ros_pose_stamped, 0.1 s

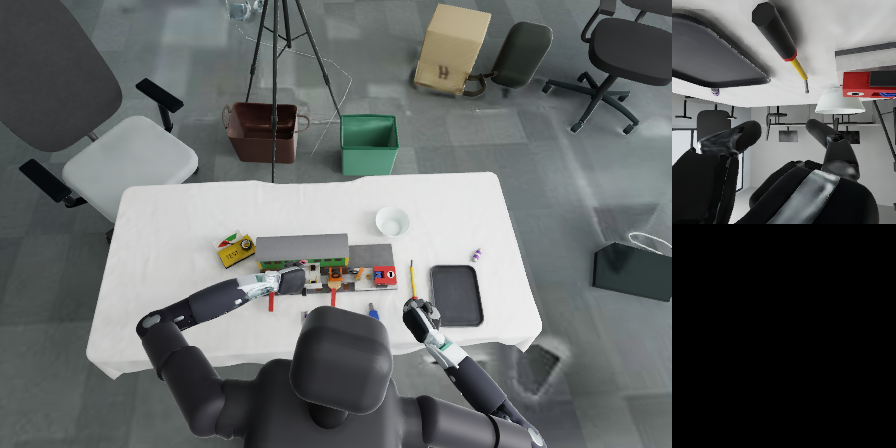R 314 -251 100, 86 -20 -47, 22 97 0, 40, tips 17 11 127, 21 80 147, 6 39 86, -11 34 83, -29 33 81. L 359 133 120, 58 6 -81, 9 -100 -1, 17, tips -35 14 128, -32 65 144, -11 34 85, 6 36 82, 22 39 80. Camera -10 -12 1197, 46 2 -89, 7 -100 2
right_pose: {position: {x: 0.3144, y: -0.2510, z: 0.1004}, orientation: {x: 0.096, y: 0.853, z: -0.058, w: 0.510}}
right_gripper: {position: 0.0401}
right_thumb: {thumb_x: 0.0170, thumb_y: 0.0108, thumb_z: 0.1272}
right_index: {index_x: 0.0212, index_y: 0.0795, index_z: 0.1475}
right_middle: {middle_x: 0.0058, middle_y: 0.0385, middle_z: 0.0864}
right_ring: {ring_x: -0.0113, ring_y: 0.0344, ring_z: 0.0828}
right_little: {little_x: -0.0285, little_y: 0.0326, little_z: 0.0807}
left_pose: {position: {x: 0.3592, y: 0.1333, z: 0.1200}, orientation: {x: -0.951, y: -0.040, z: -0.307, w: 0.019}}
left_gripper: {position: 0.0166}
left_thumb: {thumb_x: -0.0347, thumb_y: 0.0141, thumb_z: 0.1284}
left_index: {index_x: -0.0321, index_y: 0.0645, index_z: 0.1437}
left_middle: {middle_x: -0.0115, middle_y: 0.0343, middle_z: 0.0846}
left_ring: {ring_x: 0.0061, ring_y: 0.0362, ring_z: 0.0825}
left_little: {little_x: 0.0220, little_y: 0.0385, little_z: 0.0796}

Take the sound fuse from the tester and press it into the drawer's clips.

right_pose: {position: {x: 0.3145, y: -0.2508, z: 0.1002}, orientation: {x: 0.097, y: 0.853, z: -0.058, w: 0.510}}
right_gripper: {position: 0.0445}
right_thumb: {thumb_x: 0.0170, thumb_y: 0.0113, thumb_z: 0.1272}
right_index: {index_x: 0.0211, index_y: 0.0790, index_z: 0.1474}
left_pose: {position: {x: 0.3638, y: 0.1293, z: 0.1203}, orientation: {x: -0.950, y: -0.024, z: -0.312, w: 0.028}}
left_gripper: {position: 0.0000}
left_thumb: {thumb_x: -0.0347, thumb_y: 0.0139, thumb_z: 0.1284}
left_index: {index_x: -0.0322, index_y: 0.0650, index_z: 0.1438}
left_ring: {ring_x: 0.0061, ring_y: 0.0362, ring_z: 0.0823}
